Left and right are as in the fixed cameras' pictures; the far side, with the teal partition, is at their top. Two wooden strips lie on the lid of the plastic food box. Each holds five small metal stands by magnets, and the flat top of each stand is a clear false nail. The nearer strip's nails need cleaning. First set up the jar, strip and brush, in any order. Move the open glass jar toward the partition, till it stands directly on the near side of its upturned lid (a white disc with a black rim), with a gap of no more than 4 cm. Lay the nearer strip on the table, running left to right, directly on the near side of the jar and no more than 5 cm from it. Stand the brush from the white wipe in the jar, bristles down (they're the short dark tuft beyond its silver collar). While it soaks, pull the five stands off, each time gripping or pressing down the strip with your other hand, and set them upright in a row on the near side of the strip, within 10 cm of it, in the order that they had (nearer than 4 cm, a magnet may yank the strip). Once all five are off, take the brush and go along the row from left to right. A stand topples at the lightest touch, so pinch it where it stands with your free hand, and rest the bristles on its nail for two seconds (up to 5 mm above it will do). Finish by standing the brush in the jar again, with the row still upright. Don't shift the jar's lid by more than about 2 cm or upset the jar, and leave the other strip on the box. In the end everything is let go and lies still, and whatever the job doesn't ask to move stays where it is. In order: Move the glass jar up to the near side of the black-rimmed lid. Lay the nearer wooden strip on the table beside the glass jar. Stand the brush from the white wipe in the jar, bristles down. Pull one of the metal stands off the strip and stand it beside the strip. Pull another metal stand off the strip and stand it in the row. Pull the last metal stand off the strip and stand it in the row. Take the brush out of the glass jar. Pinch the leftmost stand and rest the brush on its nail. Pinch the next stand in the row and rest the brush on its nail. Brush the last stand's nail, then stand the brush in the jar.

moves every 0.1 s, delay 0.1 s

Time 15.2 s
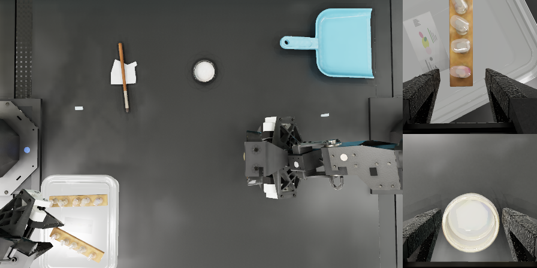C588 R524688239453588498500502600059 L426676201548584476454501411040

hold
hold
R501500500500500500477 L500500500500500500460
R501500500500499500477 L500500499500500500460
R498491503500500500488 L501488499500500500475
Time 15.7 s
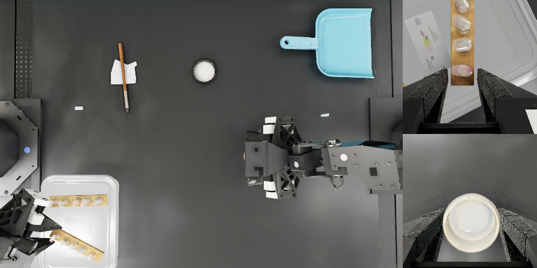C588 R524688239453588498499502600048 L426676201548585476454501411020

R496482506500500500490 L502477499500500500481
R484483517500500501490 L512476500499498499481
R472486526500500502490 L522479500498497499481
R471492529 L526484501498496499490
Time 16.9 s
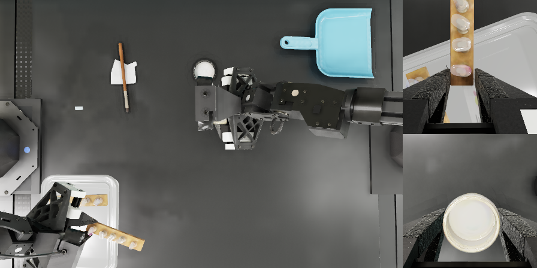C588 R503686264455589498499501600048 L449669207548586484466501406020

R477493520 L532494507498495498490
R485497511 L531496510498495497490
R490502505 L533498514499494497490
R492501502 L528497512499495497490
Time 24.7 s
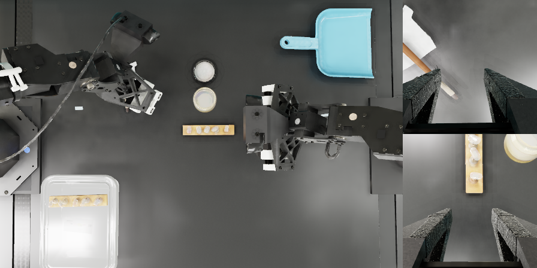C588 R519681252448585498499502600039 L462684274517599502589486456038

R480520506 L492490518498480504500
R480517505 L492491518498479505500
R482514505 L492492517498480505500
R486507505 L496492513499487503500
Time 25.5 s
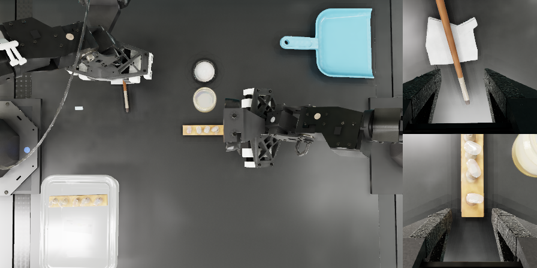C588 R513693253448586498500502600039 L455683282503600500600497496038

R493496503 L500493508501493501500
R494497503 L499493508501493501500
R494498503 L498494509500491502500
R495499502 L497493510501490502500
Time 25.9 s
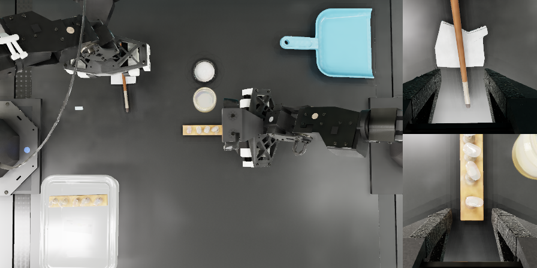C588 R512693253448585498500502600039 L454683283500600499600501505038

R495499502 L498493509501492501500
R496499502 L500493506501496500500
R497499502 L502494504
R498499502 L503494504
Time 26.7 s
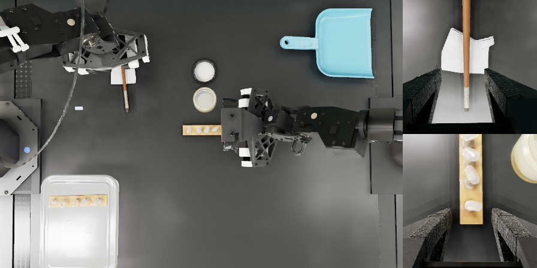C588 R512693253447585499500501600039 L453682285497600499599503512038

R498499501 L501496501
L501497501
hold
hold
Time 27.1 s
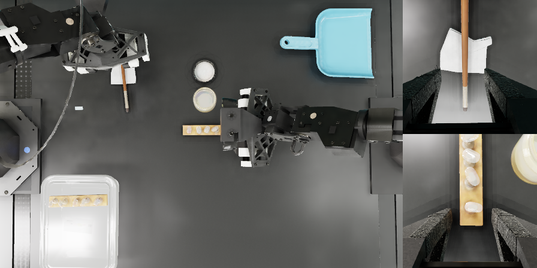C588 R511693253447585499500502600039 L454681286498600500599502512038

hold
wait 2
R500499501500500500462 L501509497500500500496
R500500501500500500462 L501516496
R500499501500500500477 L500520494
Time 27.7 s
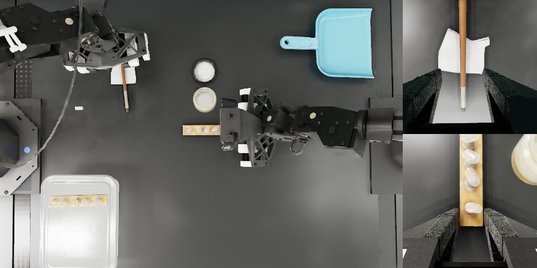C588 R511693253447585499499501600020 L454682286500600501599500513035

R500499501500500500481 L498522493
R500499501500500500481 L497521493499502502500
R500500500500500500481 L498519493499502502500
L497516494499502502500
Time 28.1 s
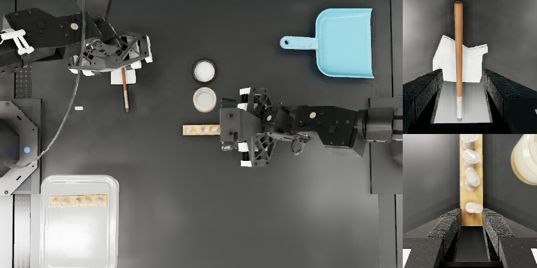C588 R511693253447585498499501600020 L455686286501600501599499513034

L497516494499502503500
L496516495498501503500
L496515495498501503500
L496514495
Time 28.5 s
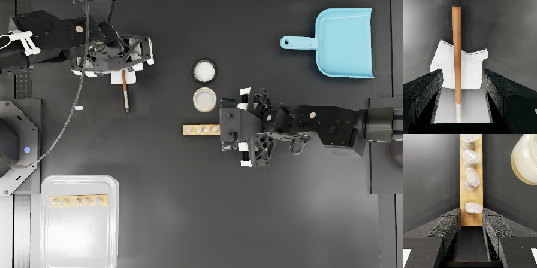C588 R511693253447585498499501600020 L455689286500600501599500513034

L496515495
L496513496
L495510496
L495508495
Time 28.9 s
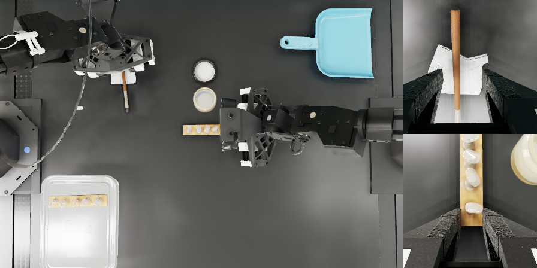C588 R511693253447585499499501600020 L455691286500600501599500513034

L495508495
L495508495
L496507495
L497506496
L498503497
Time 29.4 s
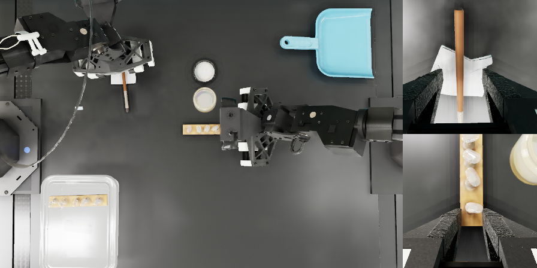C588 R511693253447585499499501600020 L454692285498600500599501513034

L500502498
hold
hold
hold
L500500499500500500466
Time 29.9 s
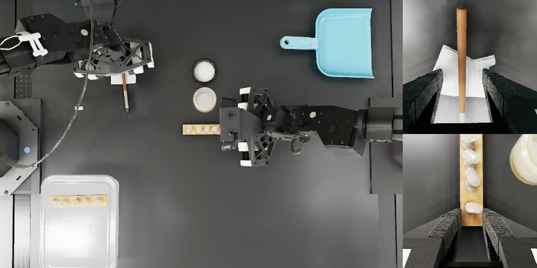C588 R511693253447585499499501600020 L454693285498600500599502513034

R500501499 L500499499500500500466
L499489500500500500481
L501478501
L510475503504504492500
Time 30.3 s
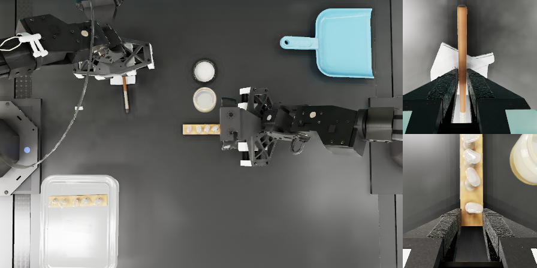C588 R511693253447585499500501600020 L453691284496600499599504512005

L521475505509508485500
L525477506511510481496
L523479504511511481496
L522478504512510481496
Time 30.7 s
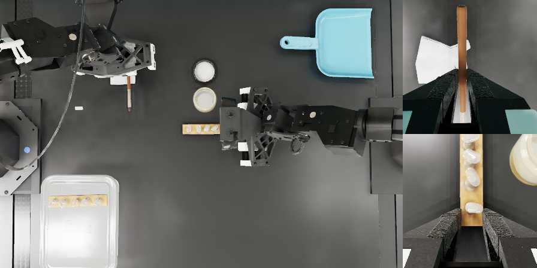C588 R511693254447585499500501600020 L460685285514599509599486499005

L521477503512509481496
L519476502513510482496
L518475503513510482496
L518474502514510482496
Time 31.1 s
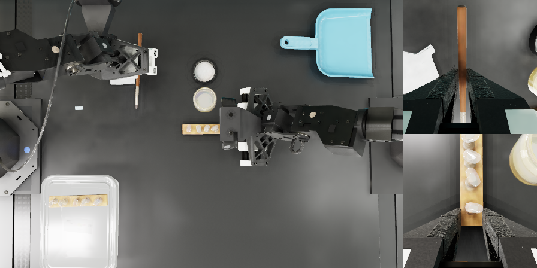C588 R511693254447585499500501600020 L466679286535591520593467484005

L516474502513509482496
L516473500514509482496
L515473500514509482496
L515472499515510483496
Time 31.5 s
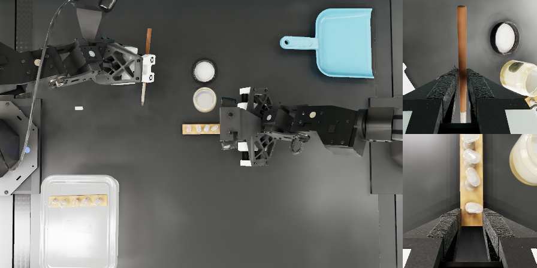C588 R511693254447585499500501600020 L472672286555579528582454467005

L514473499515509483496
L514472497515509483496
L514473496516509483496
L515474495516509484496
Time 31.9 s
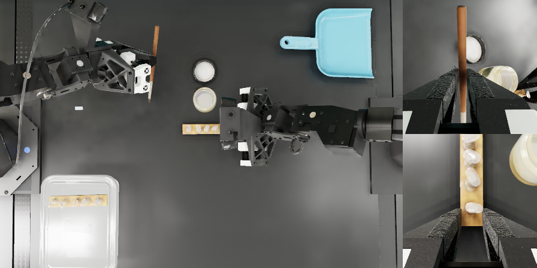C588 R511693254447585499500501600020 L476664285571562534569449449005

L516474495517509484496
L517476493517508484496
L519478492517508484496
L522484490516508486496
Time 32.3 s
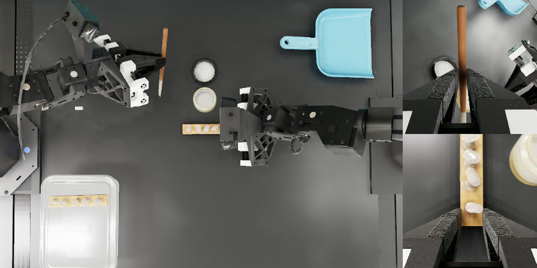C588 R511693254447585499500501600020 L482657282584541536553451431005

L524488490516509487496
L526492489515508488496
L524494490514507490496
L522495491511505491496
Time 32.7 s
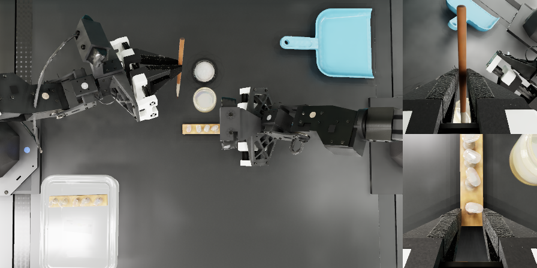C588 R511693254447585499500501600020 L490656278591525532540460418005

L517492496507503493496
L514492498506502493496
L514493499505502494496
L514493498505502494496
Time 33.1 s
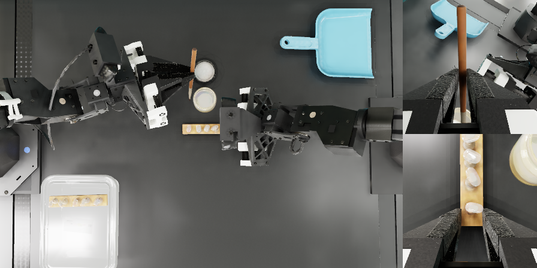C588 R511693254447585499500501600020 L495657277594518530535464413005

L513493498505502495496
L512493498505501495496
L511493498504501495496
L511493498504501495496
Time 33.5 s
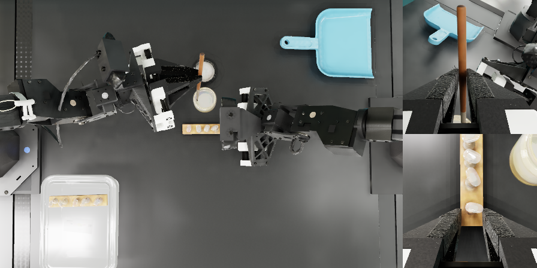C588 R511693254447585499500501600020 L498657275595514529532468411005

L509493500503501496496
L506491501502500496496
L505492502501500497496
L504491502501500497496
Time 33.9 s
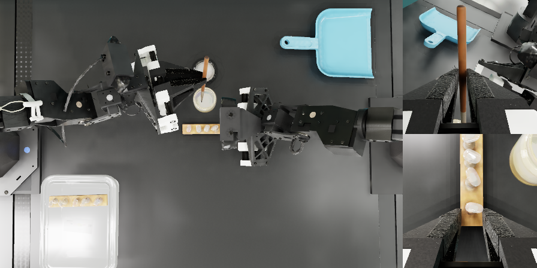C588 R511693254447585499500501600020 L499658275595512528531469410005

L503492502501500497496
L503492503501500497496
L503494502
L501496502
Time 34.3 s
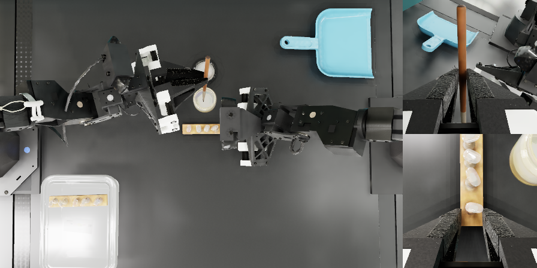C588 R511693254447585499500501600020 L500656275596510528530469410005

L500498502
hold
hold
hold
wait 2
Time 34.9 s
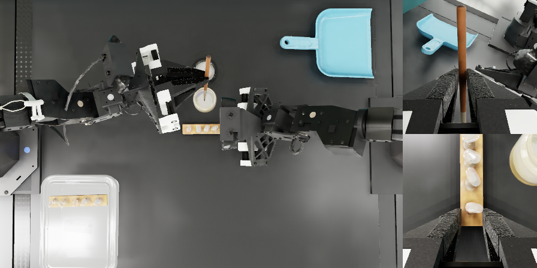C588 R511693254447585499500501600020 L500656275596510528530469410005

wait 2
L500502499
L499505497
L499506497
L499509496
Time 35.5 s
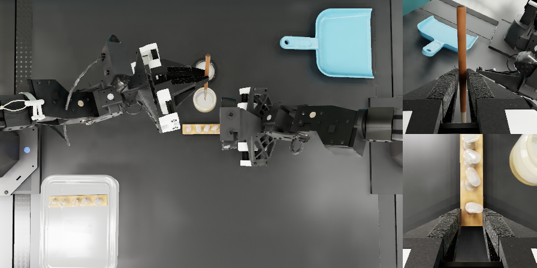C588 R511693254447585499500501600020 L500656276595508529530469410005

L498512496
L498511495
L497513494
L497514494
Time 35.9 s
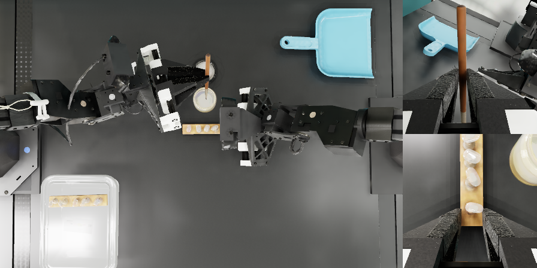C588 R511693254447585499500501600020 L500657276595508529530468410005

L497513494
L497514495
L497514495
L498513495
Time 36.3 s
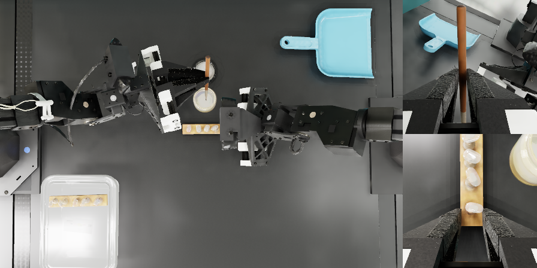C588 R511693254447585499500501600020 L500660276595508529530469410005

L497514495
L497514495
L497513495
L497513495
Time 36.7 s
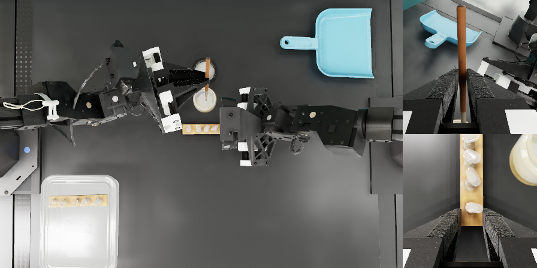C588 R511693254447585499500501600020 L500662276595508529530469410005

L497514495
L497514495
L497514495
L496514495
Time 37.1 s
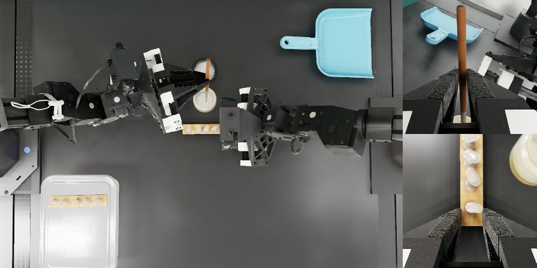C588 R511693254447585499500501600020 L501665276595508529530469410005

L496513495
L497513494
L497515495
L497513495
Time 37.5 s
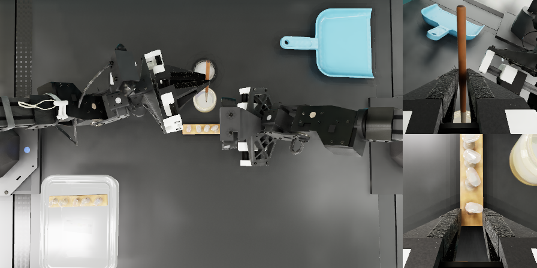C588 R511693254447585499500501600020 L501668276595508529530469410005

L497513495
L497513495
L497512495
L497512495
